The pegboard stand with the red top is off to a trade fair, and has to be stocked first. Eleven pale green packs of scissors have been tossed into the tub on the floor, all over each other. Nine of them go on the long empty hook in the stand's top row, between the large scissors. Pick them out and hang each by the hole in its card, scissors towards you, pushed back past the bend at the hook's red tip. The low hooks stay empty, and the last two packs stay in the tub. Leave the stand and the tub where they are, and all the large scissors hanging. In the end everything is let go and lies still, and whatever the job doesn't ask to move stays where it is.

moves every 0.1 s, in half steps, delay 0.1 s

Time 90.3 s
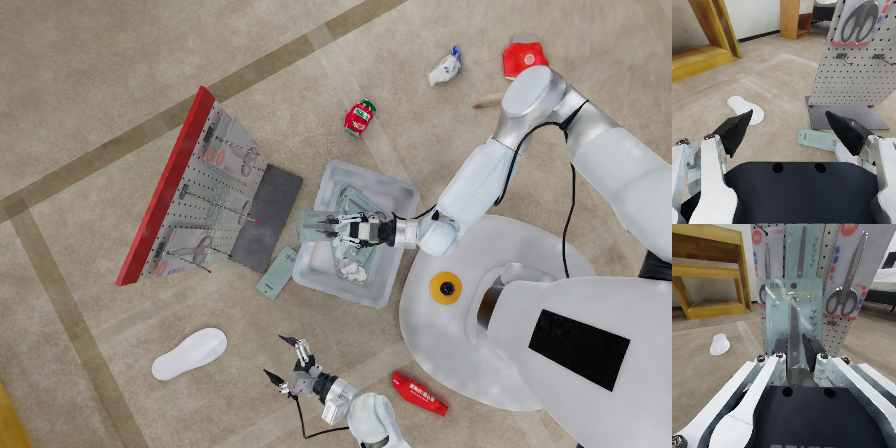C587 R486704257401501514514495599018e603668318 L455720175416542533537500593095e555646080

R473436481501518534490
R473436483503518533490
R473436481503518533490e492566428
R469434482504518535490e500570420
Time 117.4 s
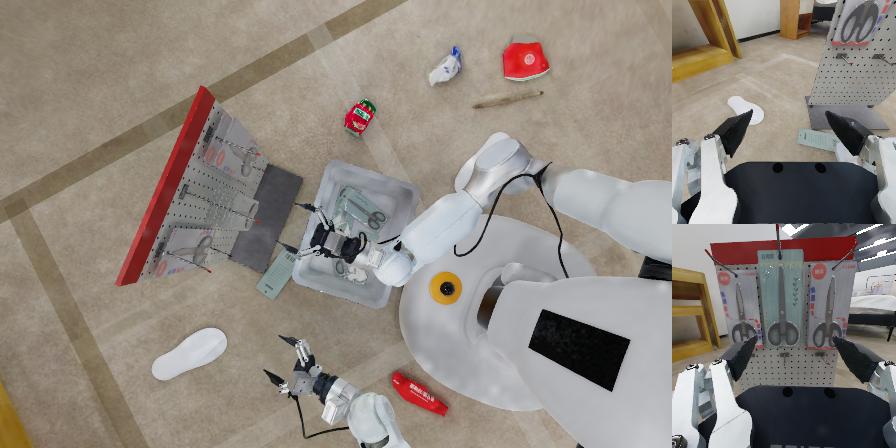C587 R469699261409489539539502592095e604691292 L455720175416542533537500593095e555646080

R538548513491506478500
R539546512489504479500
R543554515488504475500
R538548515489504479500e542510496
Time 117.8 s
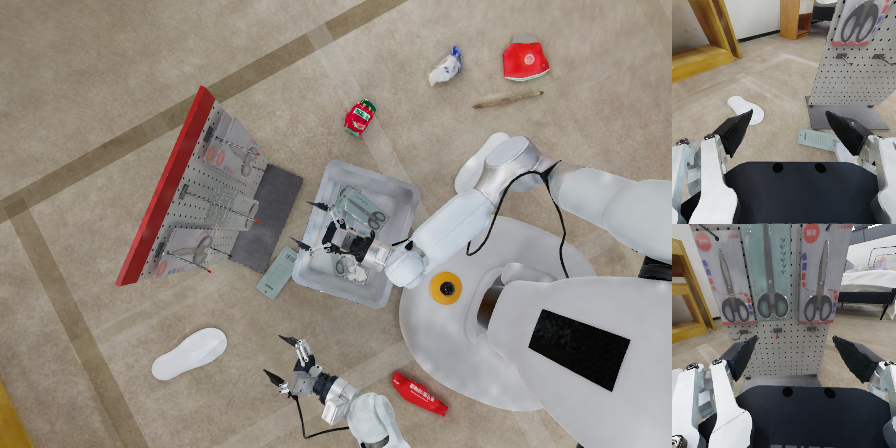C587 R477710264410509542543502590095e610692293 L455720175416542533537500593095e555646080

R538546513490506480500e541512490
R543556515488506475500
R539548510489504479500
R538546515490506480500
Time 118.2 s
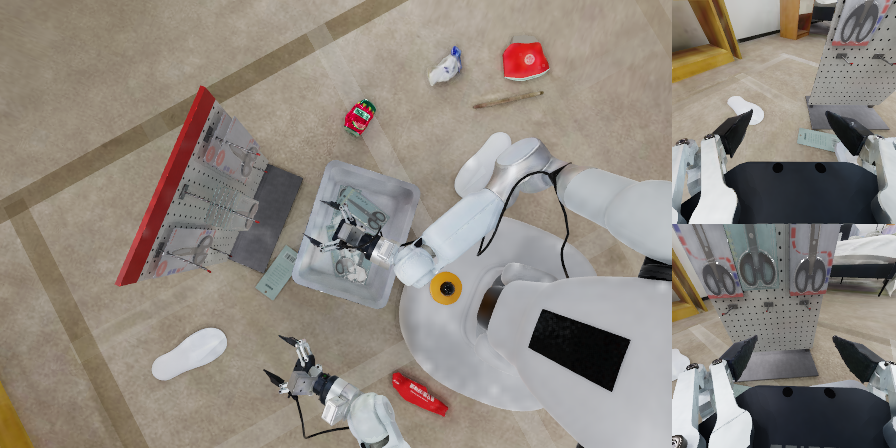C587 R484720266414526544546502589095e617693292 L455720175416542533537500593095e555646080

R543556515488506475500
R538548515489504479500
R537544515490504480500e535508490
R541554516488506475500e537510485
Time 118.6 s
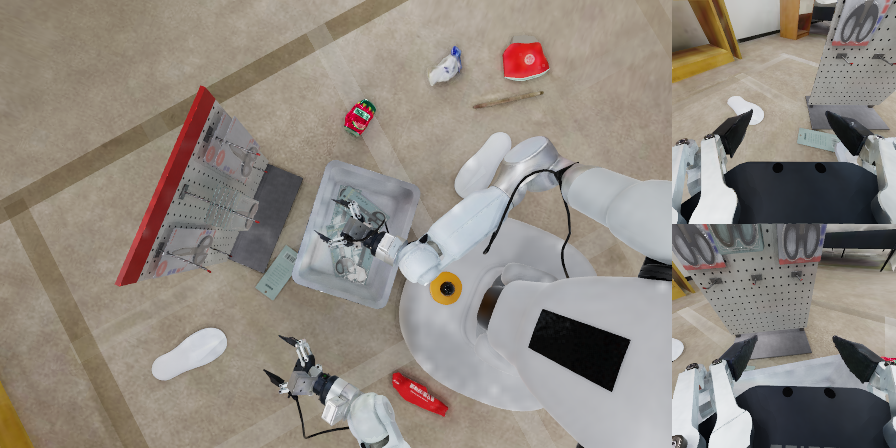C587 R491730269421543543548501587095e621693292 L455720175416542533537500593095e555646080

R539550512486506477500
R536544513488506481500
R541554516486506477500
R539548516489504479500
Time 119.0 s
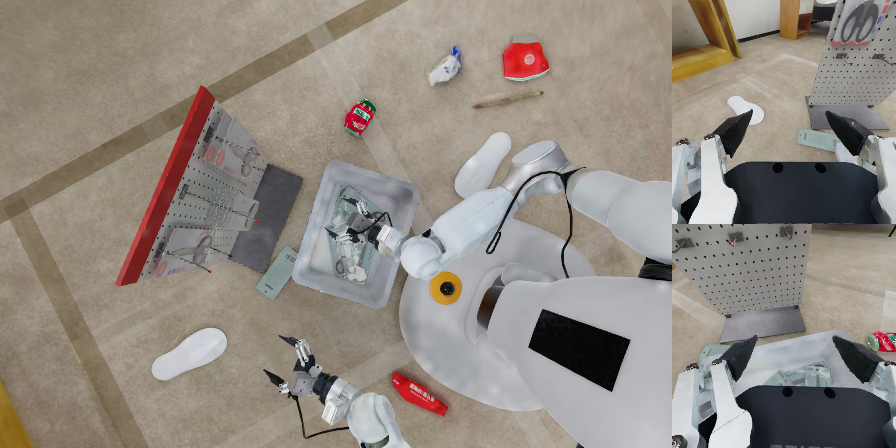C587 R499742270431560541552502585095e626694291 L455720175416542533537500593095e555646080

R537546517487506479500
R541554516486506477500e522506485
R537546517490506480500e521508483
R539552512487506479500
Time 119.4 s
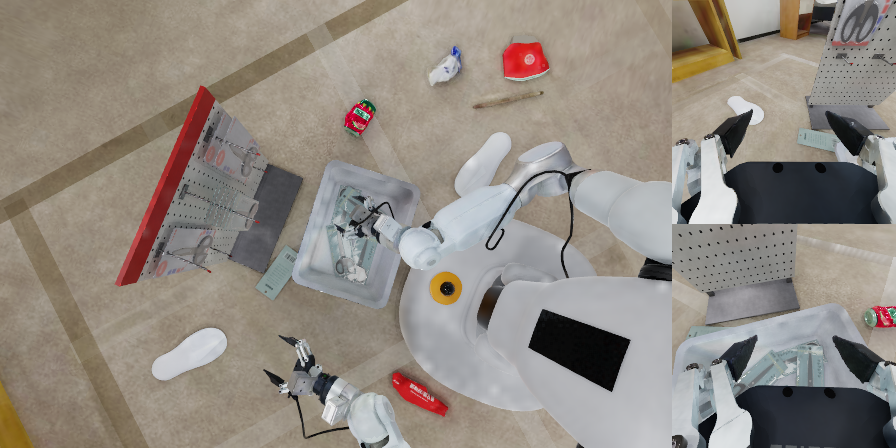C587 R506752273442573537555501584095e629695290 L455720175416542533537500593095e555646080

R542556513484506476500
R537548517487506479500
R536546520490506480500
R537550517489504479500
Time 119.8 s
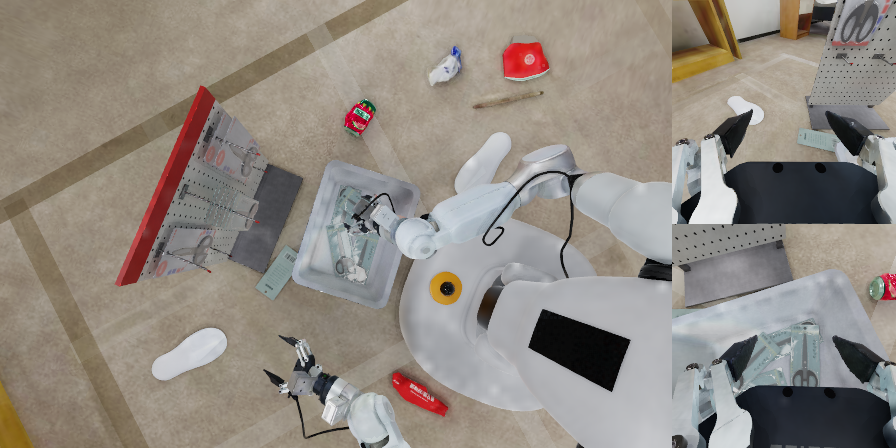C587 R513762274455584530558502581095e630695289 L455720175416542533537500593095e555646080

R535546516490504480500
R521528515493504488500
R516522513494504492500e491490521
R517522510494502492500e489488526
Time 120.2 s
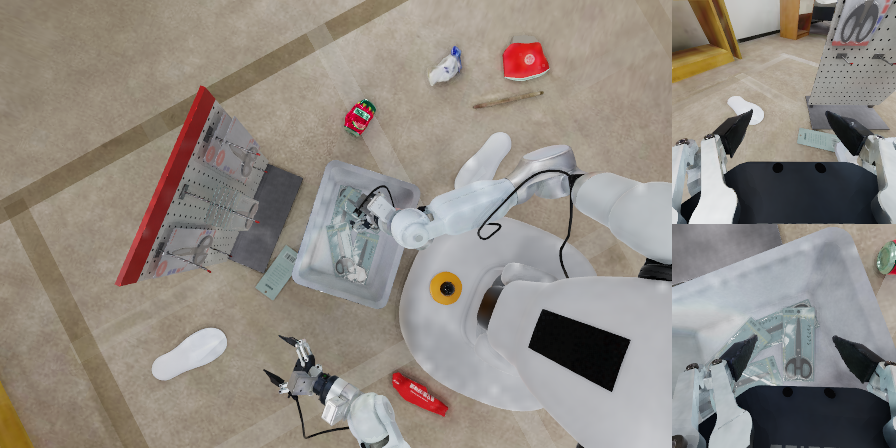C587 R519769275465590524560502580095e630695289 L455720175416542533537500593095e555646080

R517520515499502492500
R513516512499502492500
R511514506497500493500e489490520
R507510506498500494500e488488524
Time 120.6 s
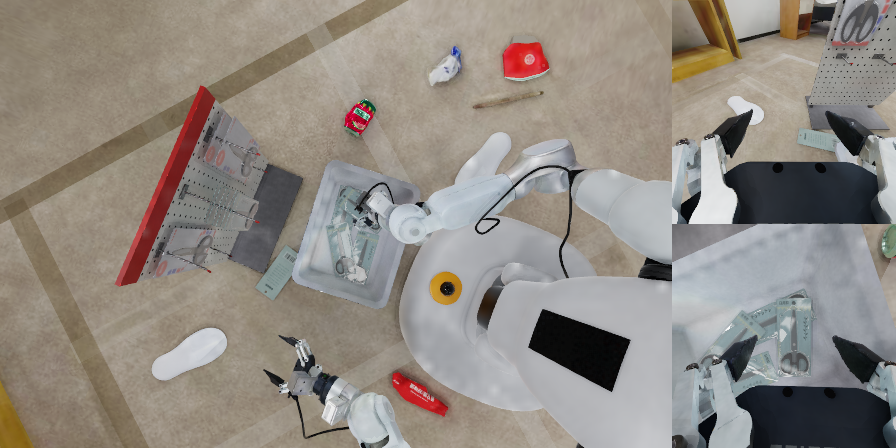C587 R521773276470593522561501579095e628693292 L455720175416542533537500593095e555646080

R507510512500500496500
R510512509498502494500
R509510507
R503504507e492490516
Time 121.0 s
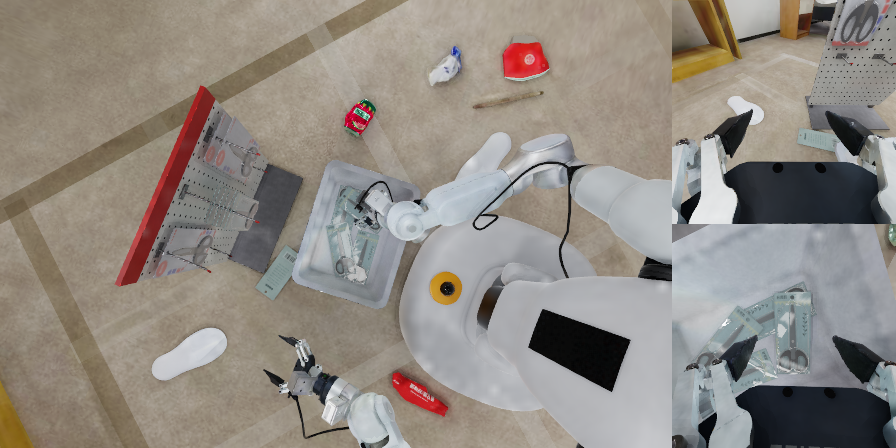C587 R523775277473594521562500579095e627692295 L455720175416542533537500593095e555646080

R500500506e492490516
R500498506
hold
hold
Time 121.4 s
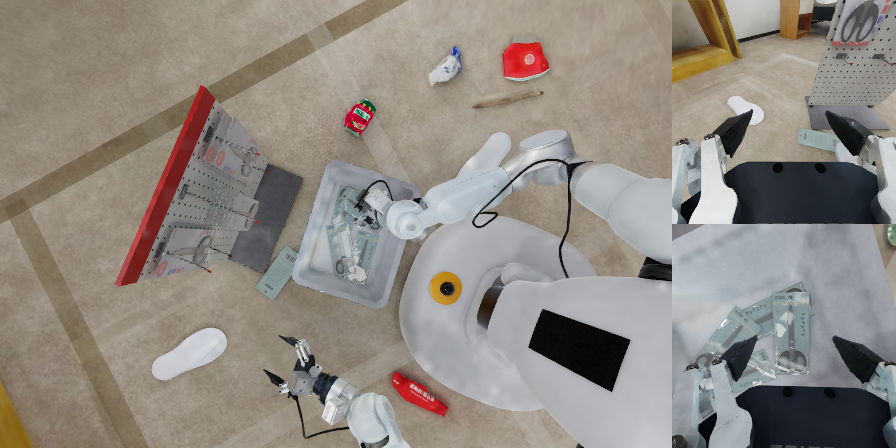C587 R523775278473594521562500579095e626691296 L455720175416542533537500593095e555646080

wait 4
R498522501503498501460
R497546499504498500460
R501568497506498500460
R498574496506498500467
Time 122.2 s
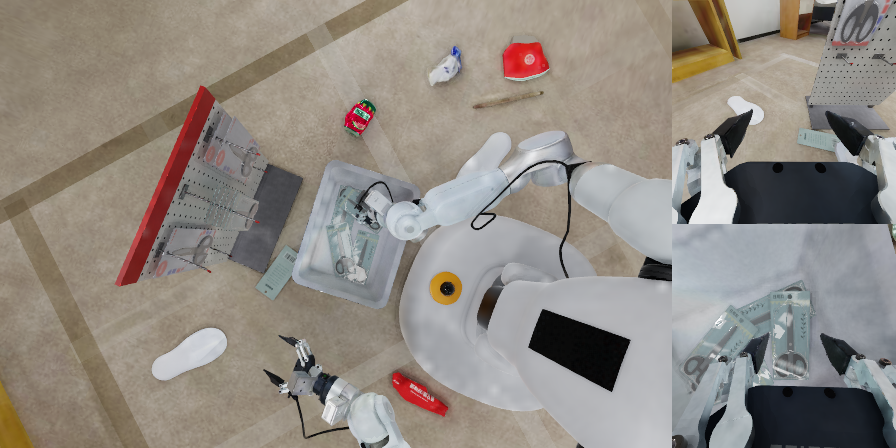C587 R522782278472593524561498579056e625692295 L455720175416542533537500593095e555646080

R501556497504498500479
R500544500502500499488
R498540501
R498530501
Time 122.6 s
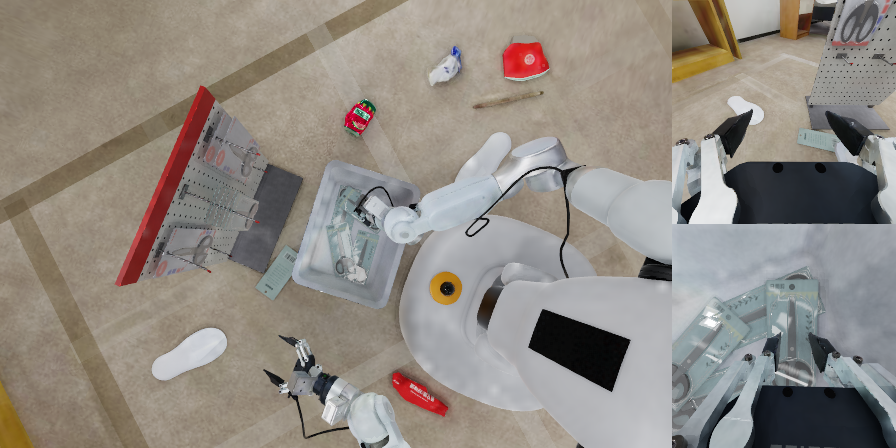C587 R523792278472593525560497580035e623693292 L455720175416542533537500593095e555646080

R497518499
R496508500
R497510499
R502508499500500500472
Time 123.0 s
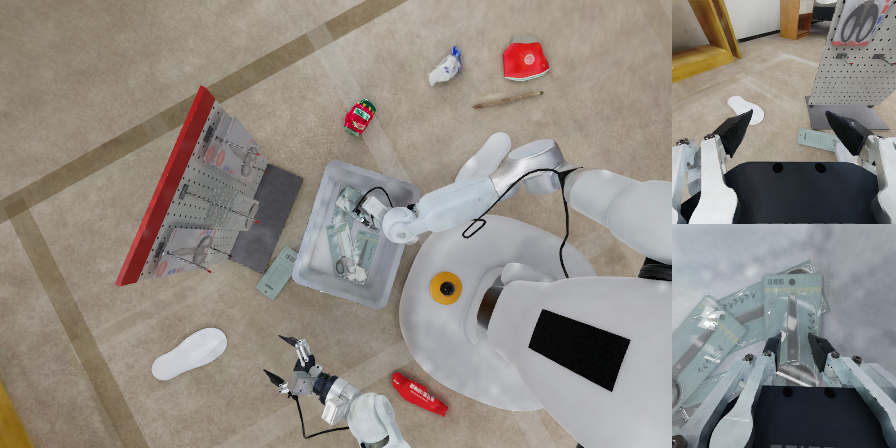C587 R522794278471592525560497580031e622694291 L455720175416542533537500593095e555646080

R504508498502500499473
R507508501501500497480
R506506500499500498490
R506506500499500498490
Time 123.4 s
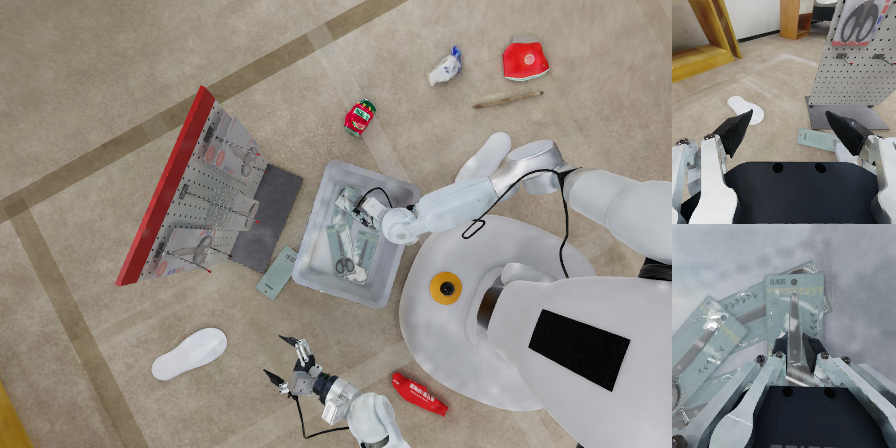C587 R521794278471592525560497580019e622694291 L455720175416542533537500593095e555646080

R506506500499500498490
R506494500
R506480500
R503456501
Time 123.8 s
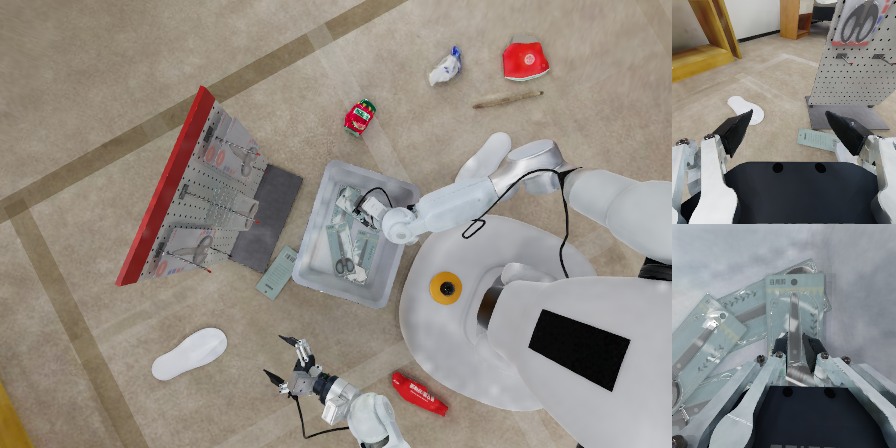C587 R523793278472593525560496580019e623694292 L455720175416542533537500593095e555646080

R496438500
R493436499
R494440496
R497464497
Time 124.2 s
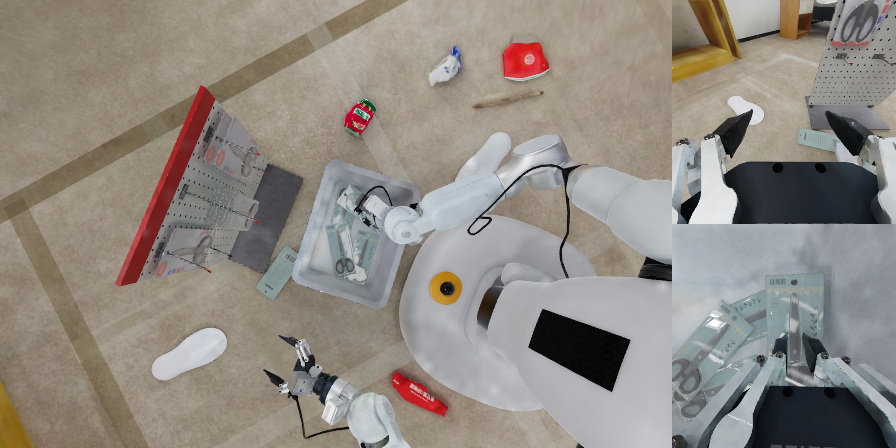C587 R523781278472593525560496580019e624692294 L455720175416542533537500593095e555646080

R495484498
hold
hold
R494468500504500509490
R486436503508498519490
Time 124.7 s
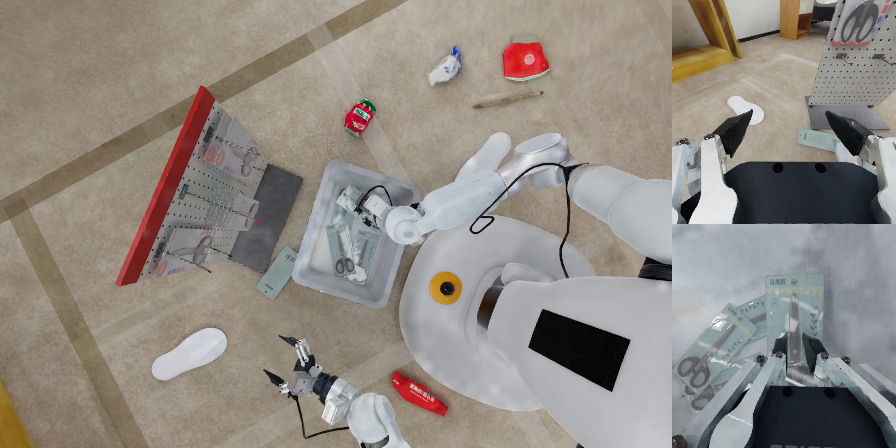C587 R522778278470592526560497580019e626692295 L455720175416542533537500593095e555646080

R476410495513494527490
R469398487515492533490
R463402472516492534490
R460410471518492534490
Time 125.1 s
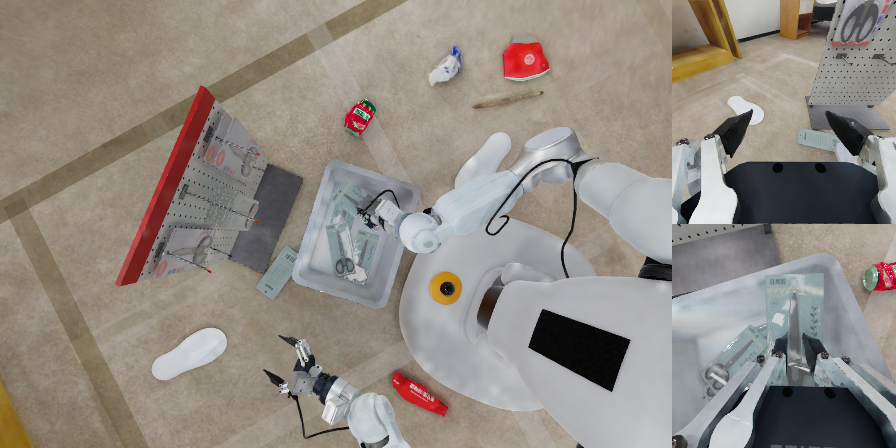C587 R515757277448577536557500582019e630691296 L455720175416542533537500593095e555646080

R460416465517492532490e511512478
R460418465517492532490e508516473
R460420460515494533490
R459418463517492532490
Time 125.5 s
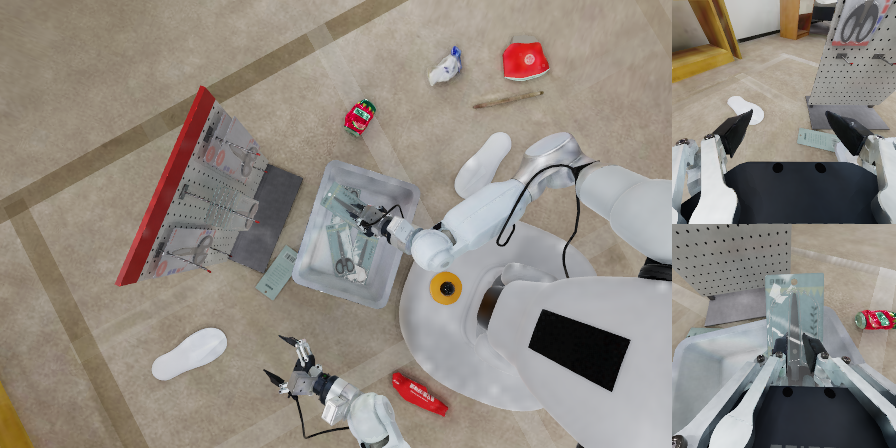C587 R507740271430557543553501585019e631692294 L455720175416542533537500593095e555646080

R459418463517492532490
R454414467518492534490e492512475
R454416467518492534490e494516470
R459422467515494533490
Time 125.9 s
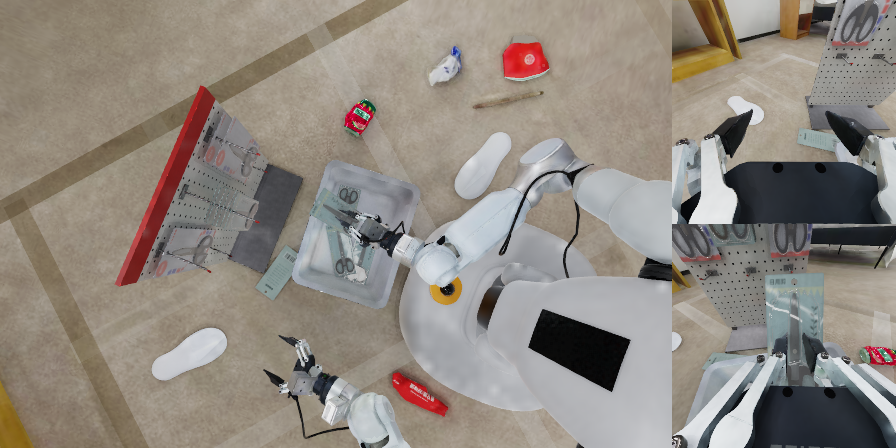C587 R499724266418535545548501588019e629694291 L455720175416542533537500593095e555646080

R459420469515494533490
R457416468515494533490
R455416469514492535490e476510479
R455416469514492535490e476510478
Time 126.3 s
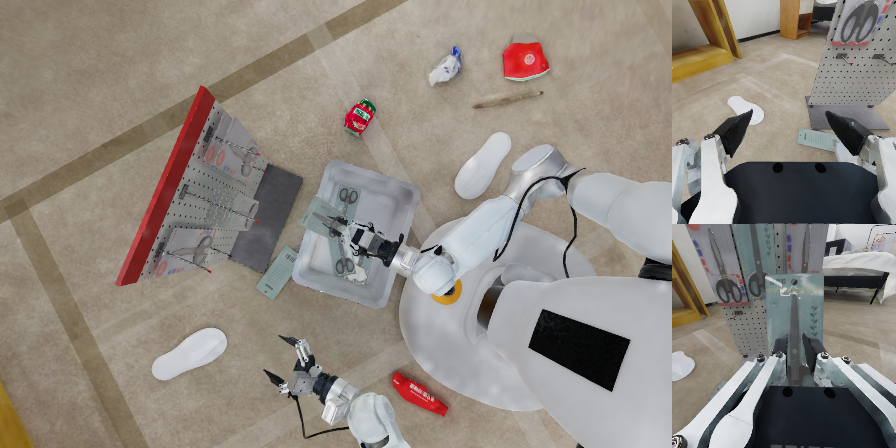C587 R490705259410506543543502590019e624695288 L455720175416542533537500593095e555646080

R457420474514494533490
R454416473514494535490
R452414472516494534490
R449416471516494534490
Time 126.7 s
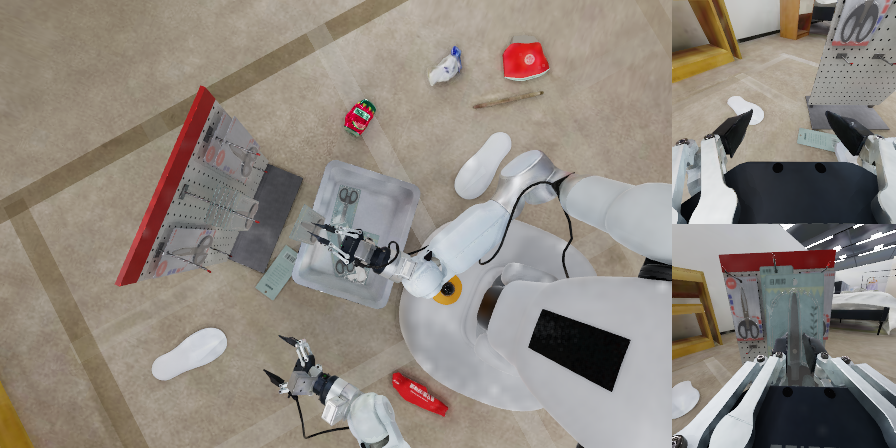C587 R483691255410482539540502592019e617696286 L455720175416542533537500593095e555646080

R436428487511494528490
R424444503508496519490
R444464512504500509490
R469482508
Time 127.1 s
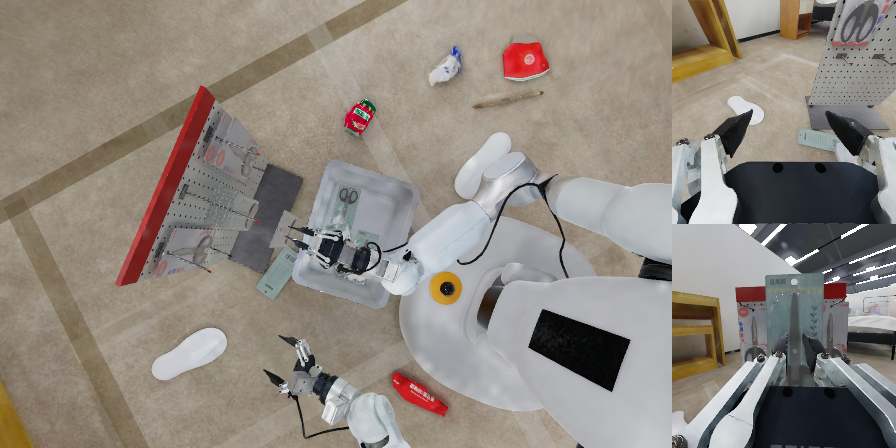C587 R471680255412467536537502593019e608695284 L455720175416542533537500593095e555646080

R484494502
R484494504
R483492505
R488492503
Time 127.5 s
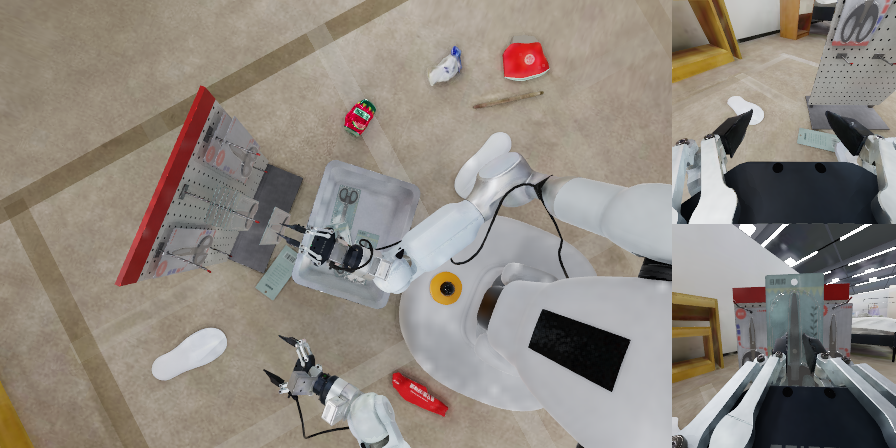C587 R468680256412468536537502593019e605694284 L455720175416542533537500593095e555646080

R494492500e487492510
R497494499e489494511
R499494498
hold
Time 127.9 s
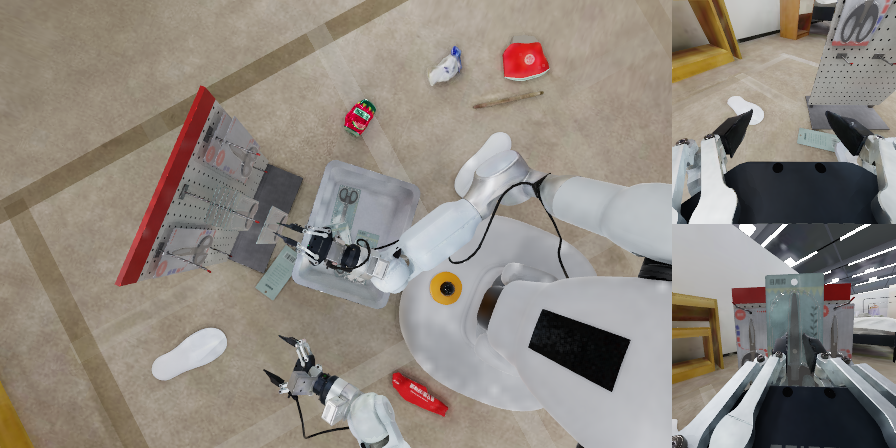C587 R467679256412468536537502593019e603694285 L455720175416542533537500593095e555646080

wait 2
R496498502503498501490
R491500504503496503490
R489506505
R490508506503496501490
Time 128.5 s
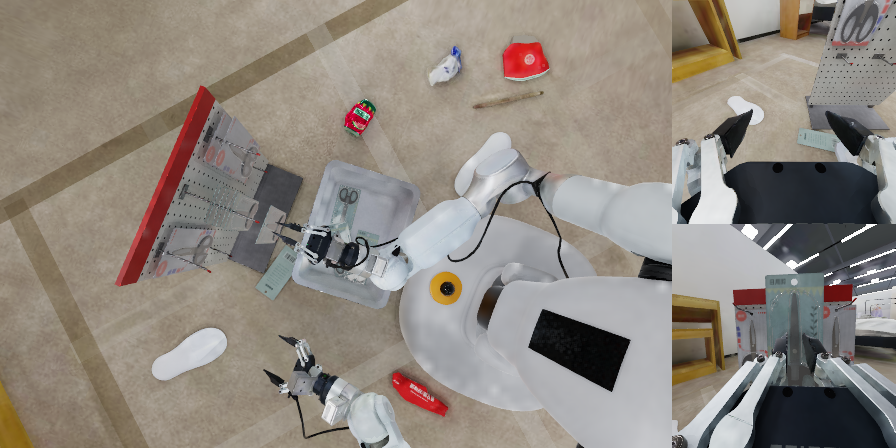C587 R466679256412466533535502594019e602693286 L455720175416542533537500593095e555646080

R489506505e488490513
R488506507
R486504503
R486506503
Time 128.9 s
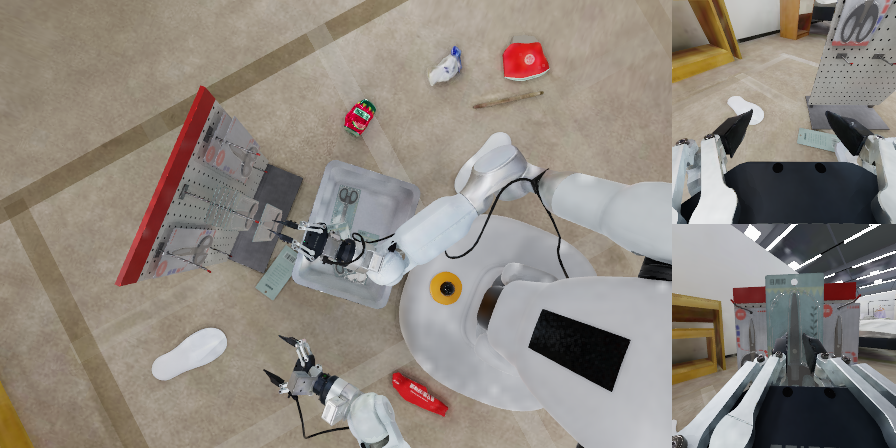C587 R464680258412465532534501594019e601692287 L455720175416542533537500593095e555646080

R487506501
R486506503
R487506505
R487504505e483492507
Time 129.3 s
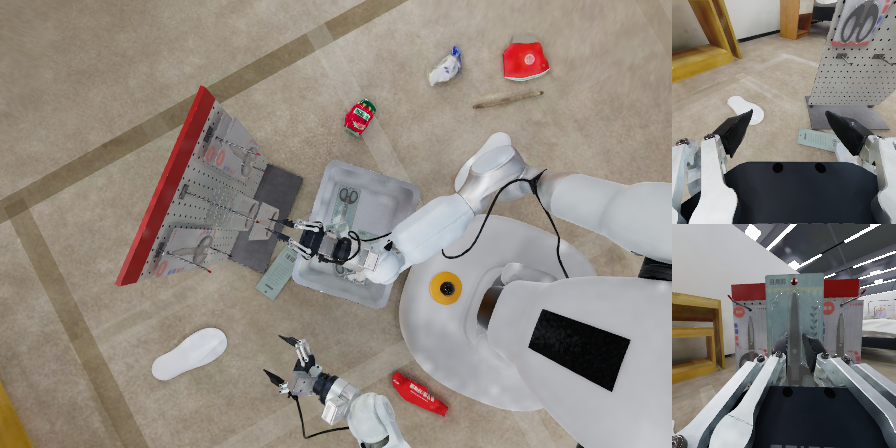C587 R462681258412465532534501594019e599691287 L455720175416542533537500593095e555646080

R490502502e488492507
R495498498
hold
hold
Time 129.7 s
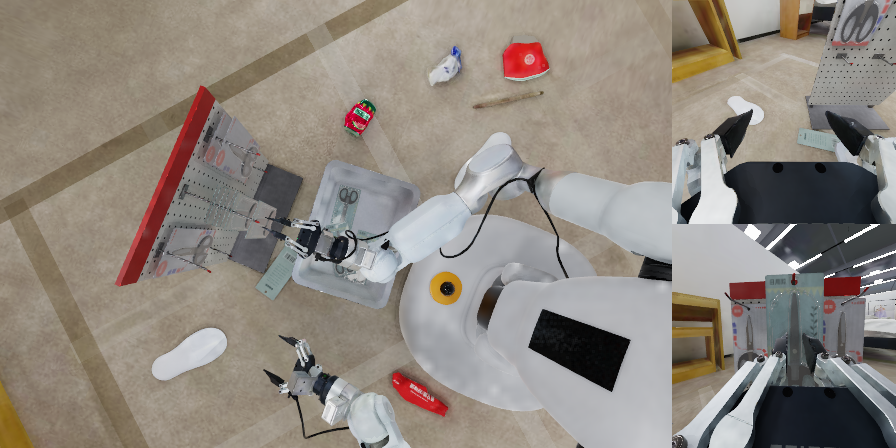C587 R460682259412465532534501594019e597690288 L455720175416542533537500593095e555646080

hold
R491502504
R481504508
R470504512
R462502513
R463500515
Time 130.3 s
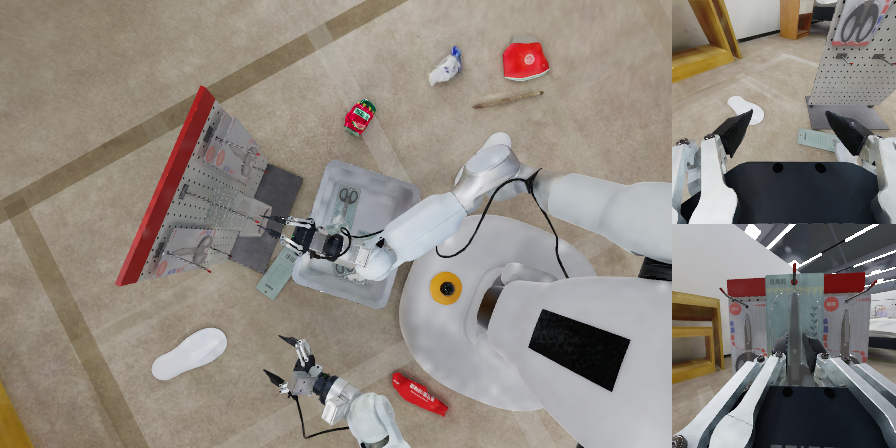C587 R456682260412466532534501594019e595690287 L455720175416542533537500593095e555646080

R469498513
R483500507500500500514
R494500502500500500514e492494506
R498500501499500498512e494494507
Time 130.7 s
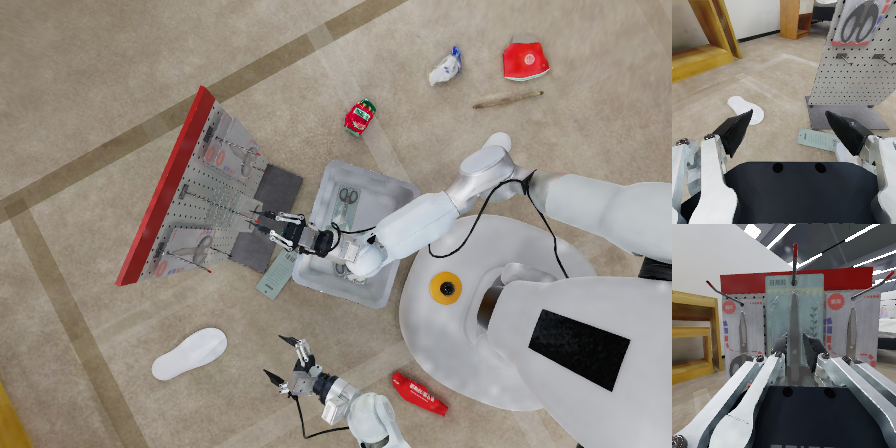C587 R452682262412465532534501594027e591689286 L455720175416542533537500593095e555646080

R500500500502500499505
hold
hold
hold
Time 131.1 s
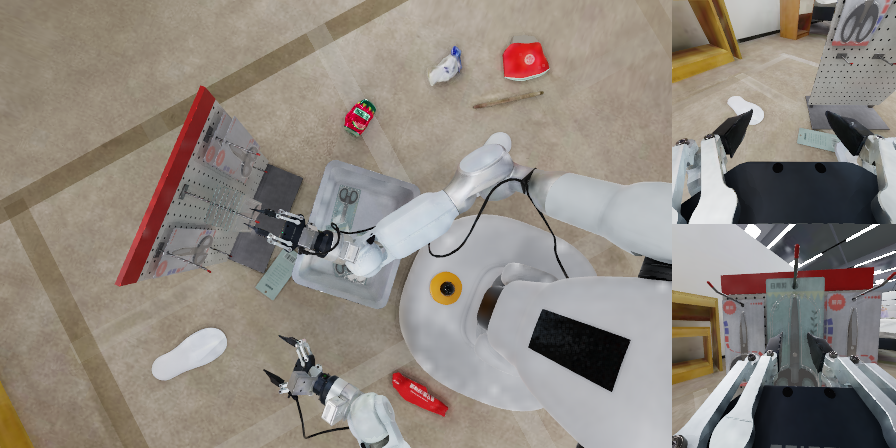C587 R452682262412465532534501594032e591688287 L455720175416542533537500593095e555646080

hold
R517506495499500498540 L507506508498504496500
R532508489499500498540 L515510515495510493500
R553514482499500498540 L521514526492516490500
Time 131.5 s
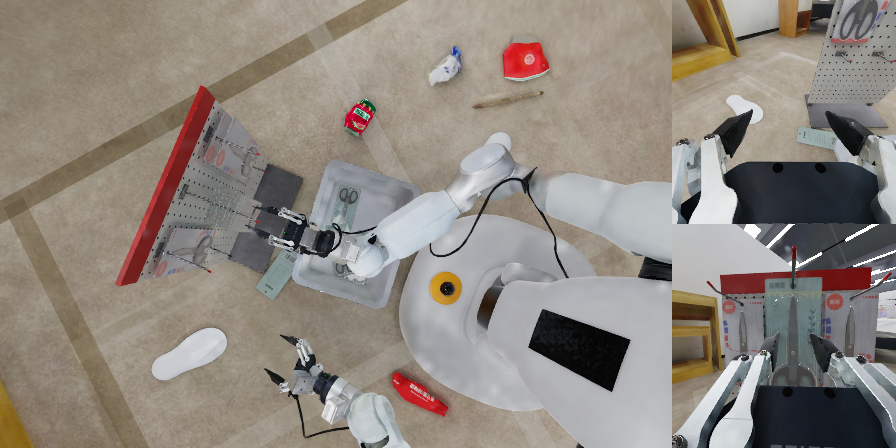C587 R454683261412466532534501594060e594689288 L457722177418545535540500592095e555646080

R567520483498500496535 L526518532488518487500
R559520487498498496524 L522516528491516489500
R552522507497498493514 L520514528491516489500
R554526527495500487500 L523518530490518487500
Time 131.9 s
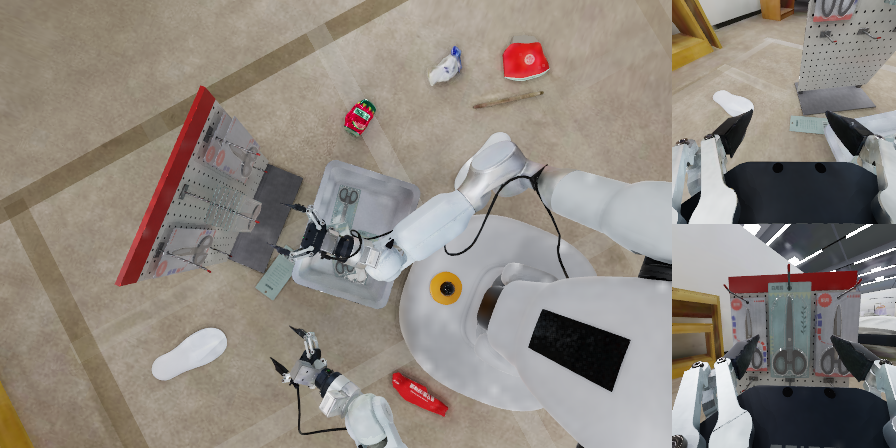C587 R467687261410471533534501594095e604690293 L462727183429556542552503585095e553645080

R558528537494500485500 L525516535490520487500
R552526543494500485500 L527520534490520487500
R545526551496500484500 L528522536490518487500
R542524556495500483500 L525524535488518487500
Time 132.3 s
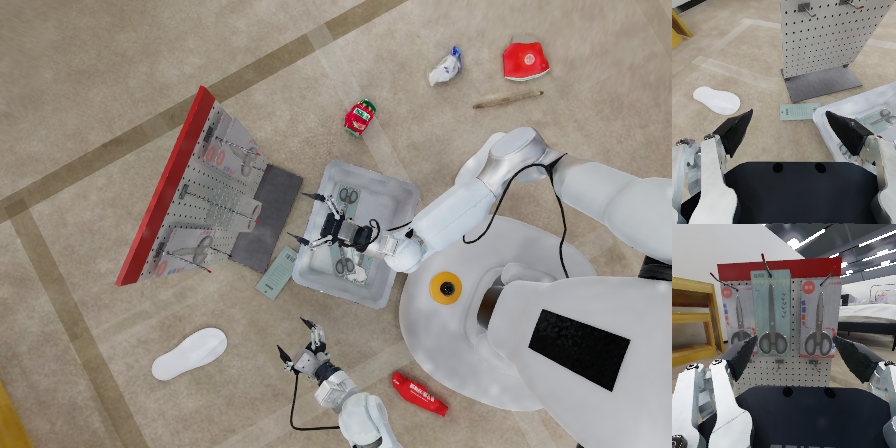C587 R476693268408481534534501594095e613688299 L467731189439565546563504578095e551646082

R542524556495502483500 L527524539488520487500
R542522556494502485500e559478534 L527526539488520487500
R542526554493500483500e559476534 L527528539489518489500
R541526559495500483500 L528532542489518489500
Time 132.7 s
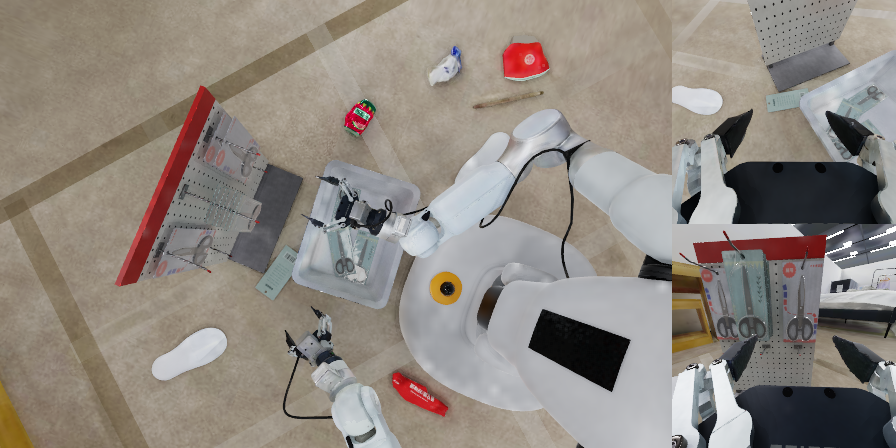C587 R485700281406496535535501594095e624682309 L474737198454575547575504566095e547652086

R541522559495500483500 L533536545488520487500
R541524557495500483500 L532534545488520487500
R540522555496500484500 L532536545489520489500
R540524555496502484500 L533540549490520491500e457516542
